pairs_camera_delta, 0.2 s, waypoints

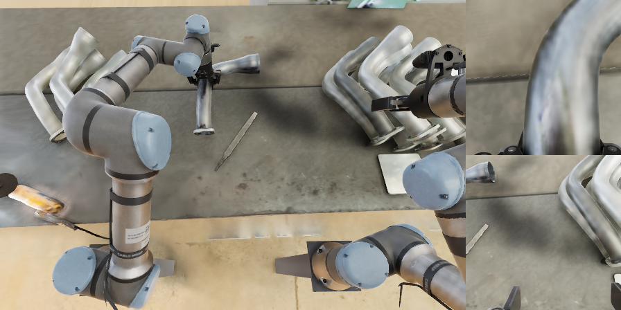R 403 -123 654, -4 -8 100, 100 -1 4, 88. L -119 -295 1101, -1 41 91, 100 1 1, 58. Camera 970, 2 -40 -91

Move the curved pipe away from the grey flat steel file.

L: position x=-11 y=-13 z=+16 rotation rx=+0.6 ry=-4.0 rz=-9.4 grip=-40
